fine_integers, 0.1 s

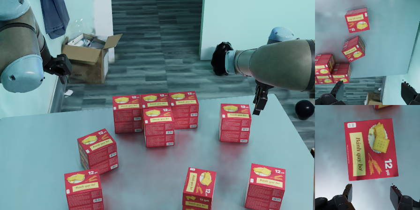R 681 -452 151, 3 13 -99, 97 -23 0, 61. L 367 220 522, 45 0 -89, 1 100 0, 87. Camera -516 -15 1137, 78 -4 -62, -6 -100 0
68091,-45165,15121,-23936,-19009,-1578,6113,36736,22046,52228,113,26703,19,8749

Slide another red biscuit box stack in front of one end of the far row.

68373,-45772,15030,-22814,-20277,-1525,6171,36736,22046,52231,113,26703,19,8755
